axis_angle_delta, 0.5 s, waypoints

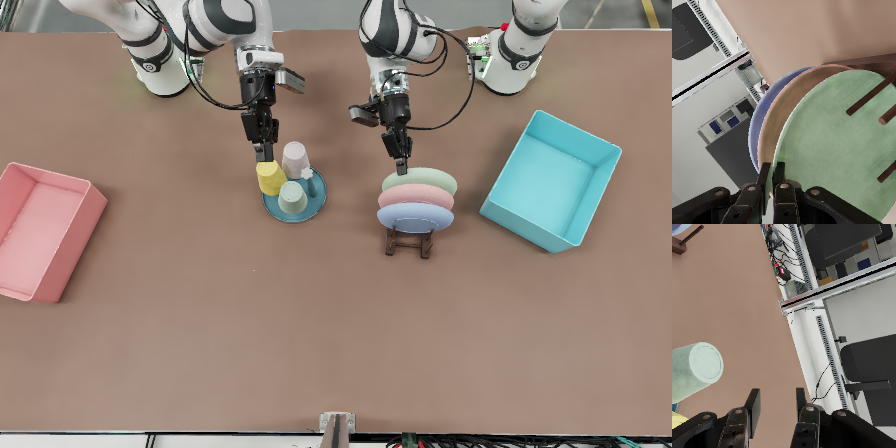R 422 -153 252, 90 7 -43, 44 -26 86, 32. L 419 165 184, 94 15 -31, -34 52 -78, 5. Camera 866 22 1032, -34 -2 -94, -1 100 -2

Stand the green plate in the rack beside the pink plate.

right position: 0.0 0.0 0.0; rotation: 0.54 0.79 0.28 0.1; gripper: 3.2
left position: -0.1 0.0 -0.1; rotation: -0.92 0.28 -0.26 0.5; gripper: 3.2
